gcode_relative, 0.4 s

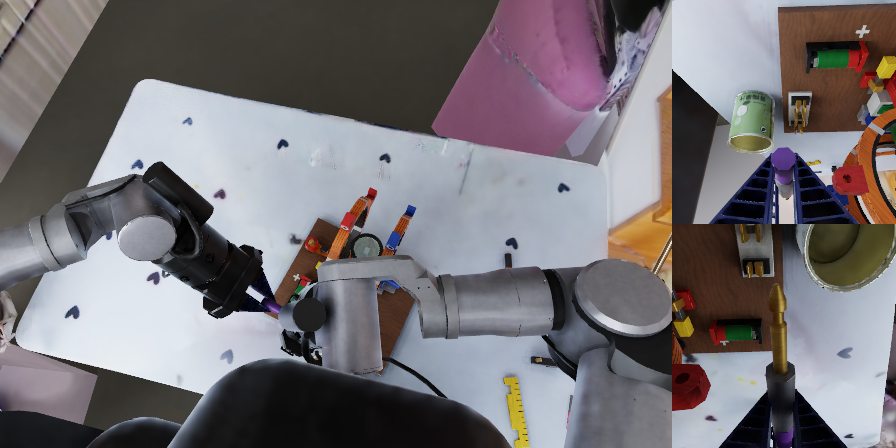R 246 83 162, 6 25 -97, -97 25 0, 17. L 259 137 162, -12 -49 -86, 97 -25 0, 16. Camera 140 -12 915, 36 8 -93, 23 -97 0

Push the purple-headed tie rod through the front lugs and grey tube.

T1 G91 G1 X-2.0 Y-7.7 Z0.0 A0.0 B0.0 C0.0 S0.0
T2 G91 G1 X1.6 Y8.9 Z-0.3 A0.2 B0.1 C0.1 S0.0
